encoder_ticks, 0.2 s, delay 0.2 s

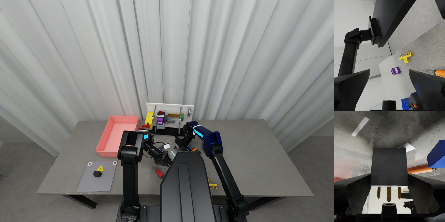R joints 17 163 132 -76 -40 -117, 391 4 47, -44 58 -69, -79 -61 -1, 54. L joints -9 121 72 -81 57 49, 230 67 202, -48 -78 -41, 25 32 -91, 72. Camera -105 74 996, 70 1 -72, -1 -100 -1
2240,3903,3545,1186,1596,720,54,1946,3428,2866,1130,2692,2607,72

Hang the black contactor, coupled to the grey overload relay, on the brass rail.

2240,3903,3545,1186,1596,723,69,1946,3428,2866,1130,2692,2607,73
